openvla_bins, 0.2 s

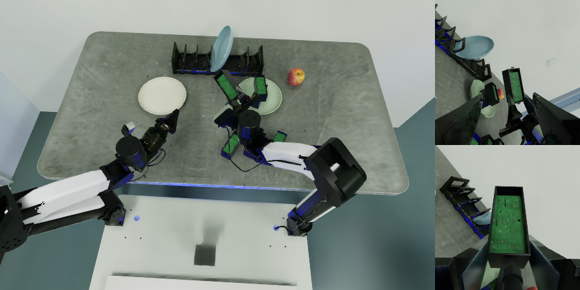R 53 -171 893, -22 -82 53, 66 -52 -54, 40. L -135 -88 810, 49 -77 42, 44 -20 -88, 59. Camera 920, 2 -46 -89

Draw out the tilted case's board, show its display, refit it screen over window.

118 134 118 148 139 111 0 149 121 131 128 135 128 172
